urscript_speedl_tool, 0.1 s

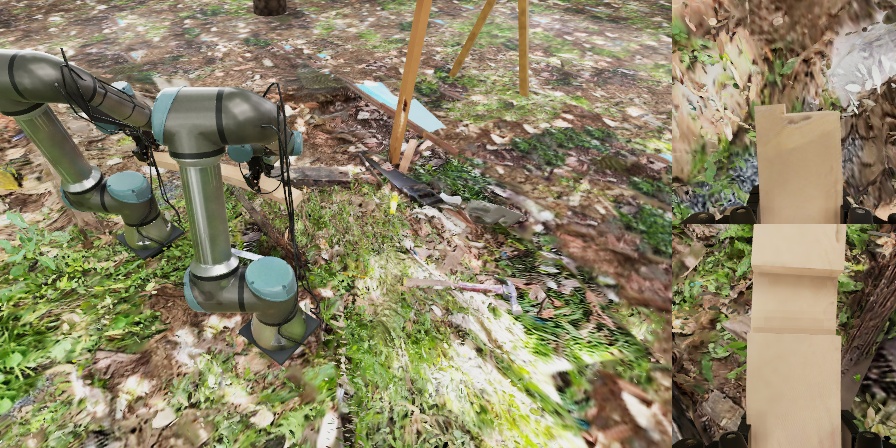R -268 904 1203, 6 99 11, -51 12 -85, 59. L -723 908 1376, 5 99 11, 29 -12 95, 51. Camera 1040, 0 67 74, 100 0 0

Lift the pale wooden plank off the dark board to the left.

speedl(in_tool([-0.026, 0.048, 0.022, 0.01, 0.01, 0.08]), a=5) # right
rq_move(201) # right
speedl(in_tool([0.032, -0.002, 0.028, 0.01, -0.01, 0.08]), a=5) # left
rq_move(222) # left
